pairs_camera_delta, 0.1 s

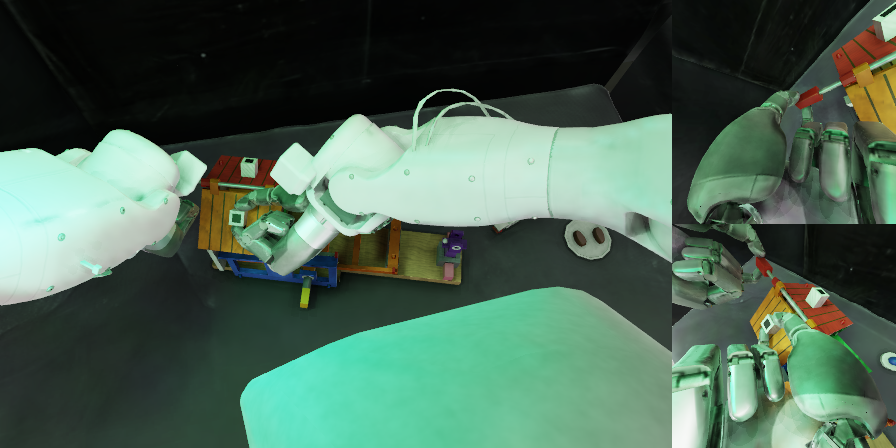R -130 -9 686, -89 -22 40, 20 -98 -10, 18, tips -44 -81 196, -43 -108 197, -25 -78 97, -5 -81 92, 14 -86 82. L -237 -63 694, 10 -58 81, -4 81 58, 13, tips -43 83 192, -43 105 193, -27 76 99, -5 78 94, 13 84 84. Camera 799, 0 -42 -91

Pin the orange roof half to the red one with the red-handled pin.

R: position x=+0 y=+0 z=+0 rotation rx=+0.0 ry=+0.0 rz=+0.1 grip=-16 thumb thumb_x=+0 thumb_y=+0 thumb_z=+0 index index_x=+0 index_y=+0 index_z=+0 middle middle_x=+0 middle_y=+0 middle_z=+0 | L: position x=+3 y=+0 z=+0 rotation rx=-0.1 ry=+0.2 rz=+0.0 grip=-13 thumb thumb_x=+0 thumb_y=+0 thumb_z=+0 little little_x=+0 little_y=+0 little_z=+0
